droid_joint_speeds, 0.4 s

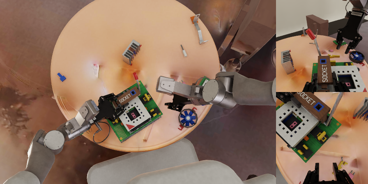R joints 55 51 -116 -92 56 12 -3, 327 -150 95, 26 43 -87, 86 -52 0, 31. L joints -24 30 76 -54 -35 -34 -29, 364 9 130, 26 -93 -28, -96 -27 -1, 32. Camera 113 32 1304, 22 -7 -97, -30 -95 0

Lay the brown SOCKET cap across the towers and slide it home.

[0.00, 0.00, 0.00, 0.00, 0.00, 0.00, 0.00, 0.56, 0.00, -0.03, 0.00, 0.05, 0.00, -0.02, -0.01, 0.74]
